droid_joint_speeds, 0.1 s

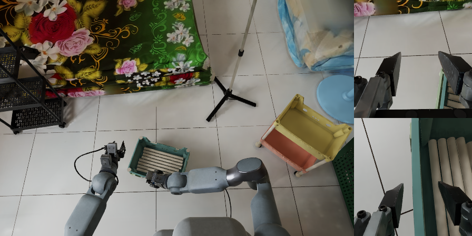R joints -5 84 -83 81 67 -26 19, 366 232 129, 26 54 -80, 95 -28 12, 45. L joints 81 -34 -25 -109 -62 21 -20, 517 380 301, 82 0 -57, 0 -100 0, 46. Camera 79 52 1532, 42 1 -91, -1 -100 -2

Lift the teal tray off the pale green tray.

[0.00, 0.00, 0.01, 0.02, 0.01, -0.01, 0.01, 0.56, 0.00, 0.00, 0.00, 0.00, 0.00, 0.00, 0.00, 0.56]
